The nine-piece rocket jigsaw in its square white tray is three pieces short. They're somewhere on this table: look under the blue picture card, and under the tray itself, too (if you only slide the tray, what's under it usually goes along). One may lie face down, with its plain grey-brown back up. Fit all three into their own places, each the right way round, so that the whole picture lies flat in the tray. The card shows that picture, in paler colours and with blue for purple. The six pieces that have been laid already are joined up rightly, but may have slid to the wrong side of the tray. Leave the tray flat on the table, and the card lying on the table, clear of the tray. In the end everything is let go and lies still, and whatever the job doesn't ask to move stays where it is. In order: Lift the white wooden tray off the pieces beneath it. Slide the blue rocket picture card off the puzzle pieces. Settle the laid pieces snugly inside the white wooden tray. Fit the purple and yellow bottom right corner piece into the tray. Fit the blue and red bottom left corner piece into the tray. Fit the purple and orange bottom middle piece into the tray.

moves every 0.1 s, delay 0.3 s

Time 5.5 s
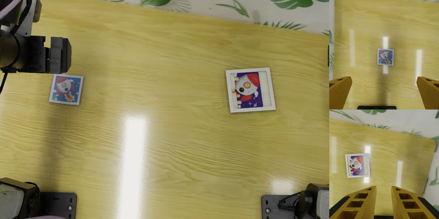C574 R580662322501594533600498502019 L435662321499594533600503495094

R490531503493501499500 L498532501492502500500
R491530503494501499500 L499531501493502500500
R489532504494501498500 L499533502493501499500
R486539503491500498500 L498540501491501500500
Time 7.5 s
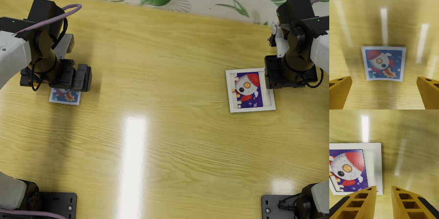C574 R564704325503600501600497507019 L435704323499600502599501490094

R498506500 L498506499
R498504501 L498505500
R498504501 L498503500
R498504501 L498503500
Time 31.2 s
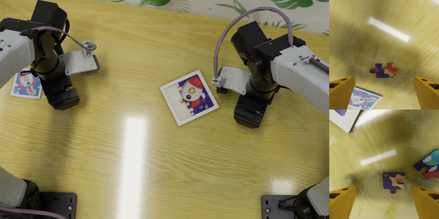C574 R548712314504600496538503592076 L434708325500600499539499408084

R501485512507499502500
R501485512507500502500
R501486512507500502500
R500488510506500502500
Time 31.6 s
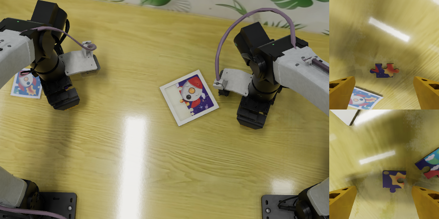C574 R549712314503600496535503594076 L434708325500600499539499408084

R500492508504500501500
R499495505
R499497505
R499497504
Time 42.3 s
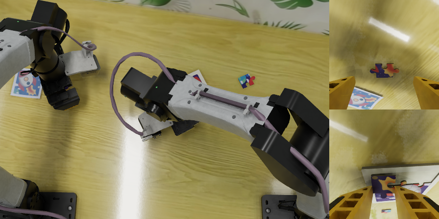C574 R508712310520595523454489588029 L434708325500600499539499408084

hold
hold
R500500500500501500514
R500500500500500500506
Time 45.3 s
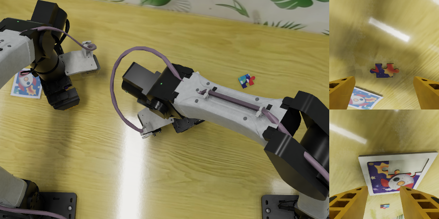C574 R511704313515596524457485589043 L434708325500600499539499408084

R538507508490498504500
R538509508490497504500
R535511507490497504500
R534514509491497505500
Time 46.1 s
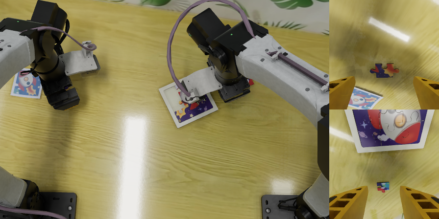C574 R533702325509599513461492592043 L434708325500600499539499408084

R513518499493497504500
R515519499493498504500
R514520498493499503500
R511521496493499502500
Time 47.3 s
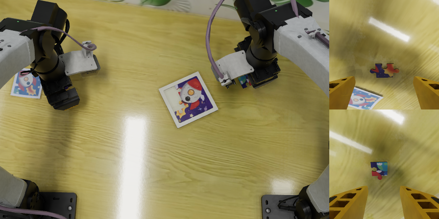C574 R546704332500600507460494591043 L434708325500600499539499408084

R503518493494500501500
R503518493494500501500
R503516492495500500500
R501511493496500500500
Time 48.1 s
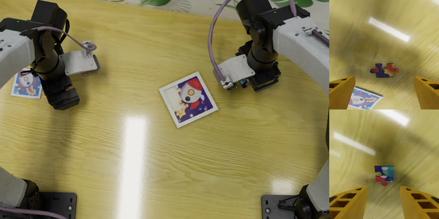C574 R547709330499600501459499591043 L434708325500600499539499408084

hold
R500504500 L500504500500500500480
R500508501 L500508499500499500480
R501510500 L500511498500499501490
R501511499 L500514496
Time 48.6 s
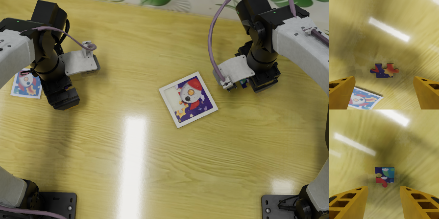C574 R547709330499600501459499591043 L434708325500600499539499408079

R501510499 L499516493
R501509499 L498516493497499501500
R501508499 L498516493497499501500
R501505499 L498515493496499501500
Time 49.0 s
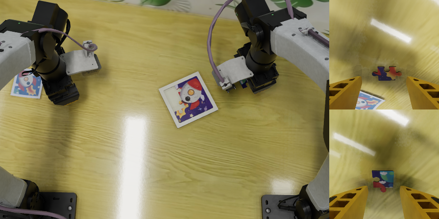C574 R547712331499600501459498591043 L434709326501600501539501408064

R501503499 L498514492496499501500
L498512493496499501500
L498511493496499501500
L498511493496499501500
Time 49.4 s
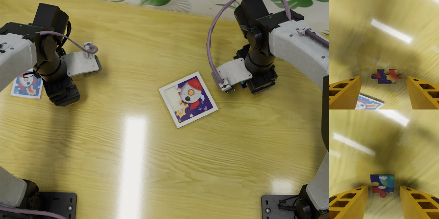C574 R547714331499600501459499591043 L434710326501600502539501408064

L498511493496499501500
L498509494497499501500
L499505497
hold
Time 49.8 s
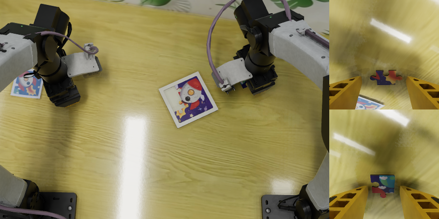C574 R547714331499600501459499591043 L434711325501600501539500408064

hold
hold
R500501499500501500479
R500501499500501500479
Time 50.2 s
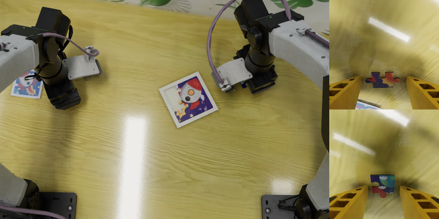C574 R547714331499600501459499591043 L434713324500600499539499408064

R501501497499501499489
R501501497499500499494
R501501498499500499494
R501501498499500499494
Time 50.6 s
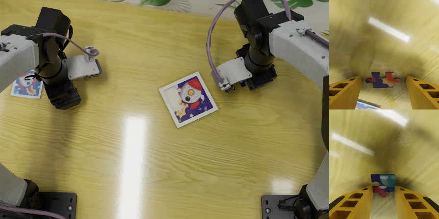C574 R547714332498600502459497591029 L434713324500600499540499408064

R497489508504500501504
R494478519508500502500
R495474517508500502500
R495470516507500502500
R481469512507500499500
R466468511508499497500
R455470509508499495500
R462475509508500496500
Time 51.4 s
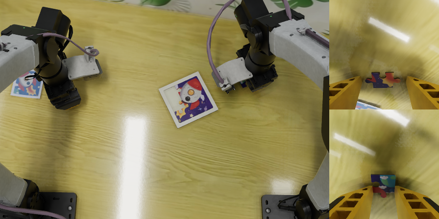C574 R547713331500600500460500592029 L434713324500600499540499408064

R464482508507502495500
R463487505505502493500
R456487504505501492500
R463487506506501495500
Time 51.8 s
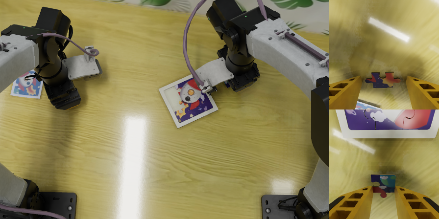C574 R535708329505600502457500590029 L434713324500600499540499408064

R463488506506502495500
R461488504506501494500
R456490504506501493500
R461490503506500496500
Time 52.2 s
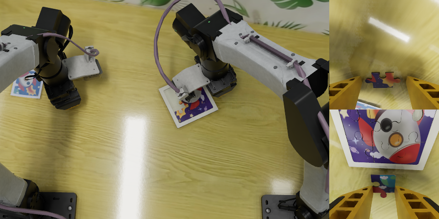C574 R525708326513599501455505589029 L434713324500600499540499408064

R466491504506501497500
R470491505506501497500
R471492506506501498500
R473493505506500499500
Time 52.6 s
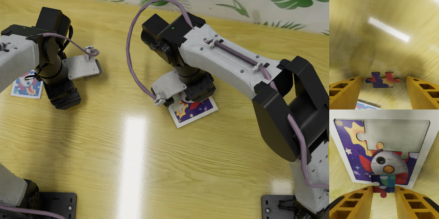C574 R515708323522598500455510589029 L434713324500600499540499408064

R476492504505500499500
R479491506505500500500
R480491506505500500500
R481491505505499500500
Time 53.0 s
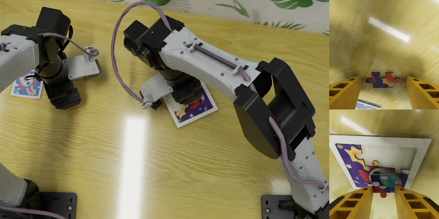C574 R509709322526596500456512589029 L434713324500600499540499408064

R481491505505499501500
R481492504505499501500
R484491505505499501500
R486491506505499501500
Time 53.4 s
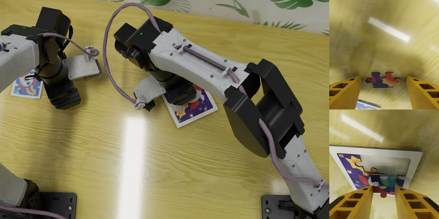C574 R506709321529596500457513589029 L434713324500600499540499408064

R488491506505499502500
R489491506505499502500
R489491506505499502500
R489491506505499502500
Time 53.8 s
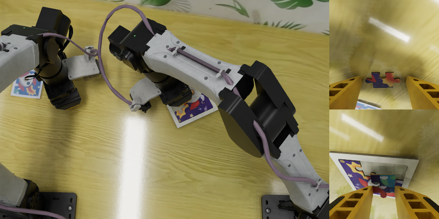C574 R504710321530595500457513589029 L434713324500600499540499408064

R491492504504499502500
R496495502
R499497502
R499498502
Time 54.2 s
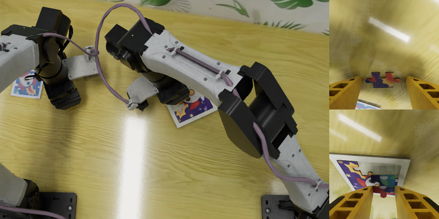C574 R502708322529596503456510589029 L434713324500600499540499408064

R499498501
hold
hold
R500503500
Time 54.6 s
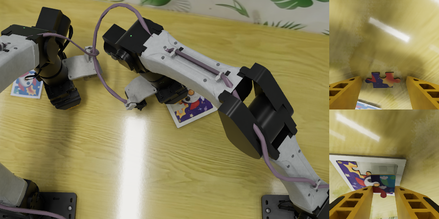C574 R502708322528596505456509589029 L434713324500600499540499408064

R500506500
R501509500
R501511500
R503514498
R505515497
R506514496497500498500
R506512496497500497500
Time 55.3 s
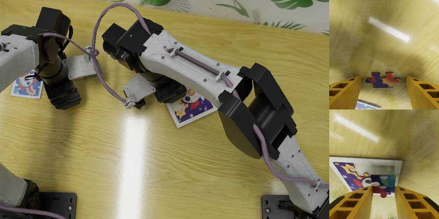C574 R501708323527596506456507590029 L434713324500600499540499408064

R506511496497500498500
R505511497498500498500
R505510497
R506510496498500498500
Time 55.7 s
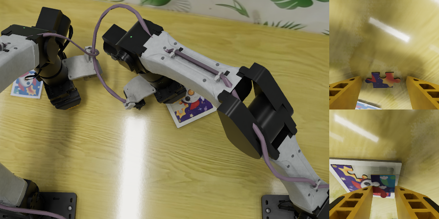C574 R501709323527596506456507590029 L434713324500600499540499408064

R505508497
R503505499
R501502500
hold
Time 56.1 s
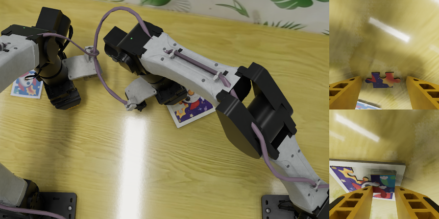C574 R502711322528596505456508589029 L434713324500600499540499408064

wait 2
R500501500
R499502501
R497501502
R495500503
R491500505
R490500506
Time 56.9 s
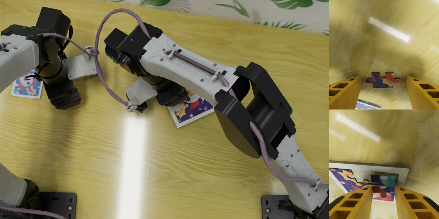C574 R502712322529596504456509589029 L434713324500600499540499408064

R491500505
R494500504
R495500503
R495500503
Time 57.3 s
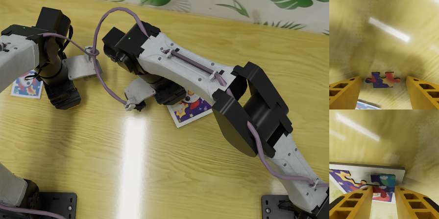C574 R501712323529596504456509589029 L434713324500600499540499408064

R495500503
R495500503
R496500502
R498500501
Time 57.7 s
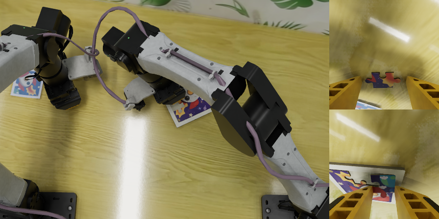C574 R500712323529596505456509589029 L434713324500600499540499408064

hold
hold
hold
R499500500500500500514
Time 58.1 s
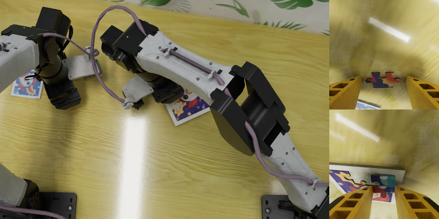C574 R500712324528596505456509589029 L434713324500600499540499408064

R500500500500500500506
R500498500
R500496501
R500493500
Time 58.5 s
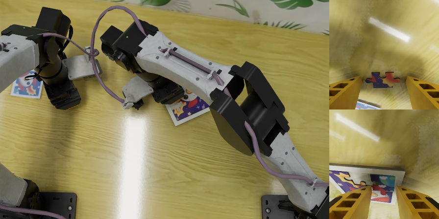C574 R500712324529596505456509589036 L434713324500600499540499408064

R500490500
R500490501
R500492500
R501493500
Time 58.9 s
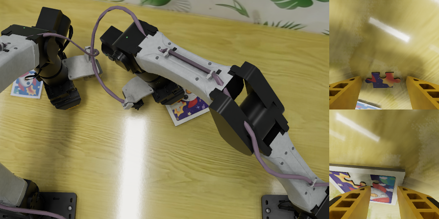C574 R500712324529596505456509589035 L434713324500600499540499408064

R501494499
R501494499
R501494499
R500495500
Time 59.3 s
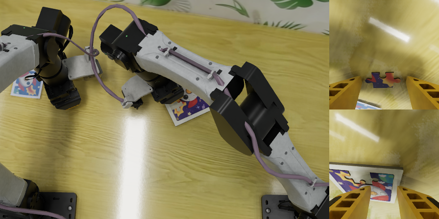C574 R499711324528596505456508589035 L434713324500600499540499408064

R500495500
R500496501
R500496501
R500496501
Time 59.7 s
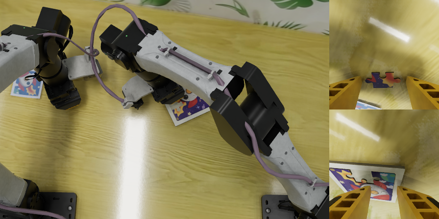C574 R500711324529596504456509589035 L434713324500600499540499408064

R500496501
R500497501
R500497501
R499497501
R499497500
R499497500
R500498500
R500498500
R500498500
R500498500
R500498500
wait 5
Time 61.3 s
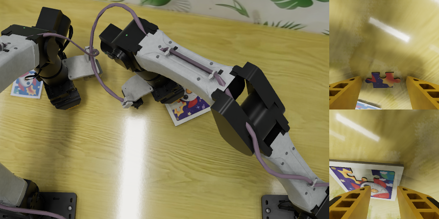C574 R499710324528596505456508589035 L434713324500600499540499408064

R501501500500500500540 L500500499500500500479
R501501500500500500540 L500500500500500500479
R501501499500500500539 L500500497499500500489
R500501499500500500520 L500500497499500500494
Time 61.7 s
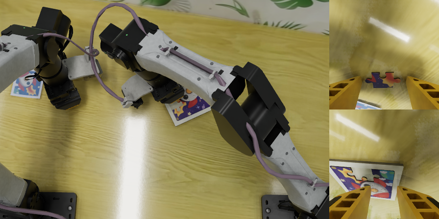C574 R499710324528596505456508589045 L434713324500600499540499408059

R501502499500500499510 L501500497499500499494
R501503499 L501500498499500499494
R501503500 L501500498499500499504
R501502500
